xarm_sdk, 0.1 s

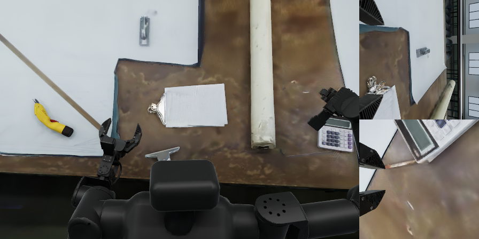R 514 -583 109, 44 -29 -85, 62 78 6, 38. L 367 229 139, 95 -14 -29, -15 -99 -1, 108. Camera 16 -5 1255, 30 2 -95, 5 -100 -1
right.set_servo_cartesian([513.9, -583.3, 108.6, 176.2, 31.5, 139.8])
right.set_gripper_position(300)
left.set_servo_cartesian([367.1, 229.4, 138.6, -178.5, -73.3, -9.8])
left.set_gripper_position(850)

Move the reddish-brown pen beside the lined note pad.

right.set_servo_cartesian([518.5, -631.7, 80.5, 180.2, 34.0, 143.9])
right.set_gripper_position(298)
